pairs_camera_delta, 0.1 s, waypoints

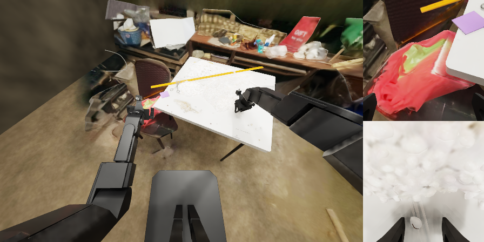R 399 -71 710, 1 50 86, 98 -18 9, 37. L -238 -78 638, -8 -45 89, 99 9 13, 99. Base. Camera 594, 0 -50 -86

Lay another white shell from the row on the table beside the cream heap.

R: position x=-7 y=-1 z=+2 rotation rx=+0.2 ry=+0.1 rz=+0.0 grip=+1 | L: position x=+0 y=+0 z=+0 | base forward=+0 left=+0 turn_left=+0.0
